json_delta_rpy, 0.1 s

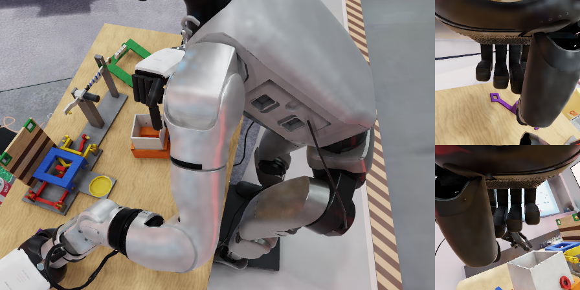R 122 17 316, -12 76 -64, 37 63 69, 24, tips 6 96 210, -10 165 199, -14 79 131, -32 79 122, -51 87 115. L 328 302 222, 53 -56 -64, -73 -69 0, 41, tips -55 -89 193, -71 -179 185, -50 -79 119, -66 -78 108, -83 -83 96. Camera -54 359 879, 8 -48 -87, -99 -17 0

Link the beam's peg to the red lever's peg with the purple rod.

{"right": {"grip": 0.27}, "left": {"position": {"x": 1.0, "y": -1.4, "z": -3.8}, "grip": 0.46}}
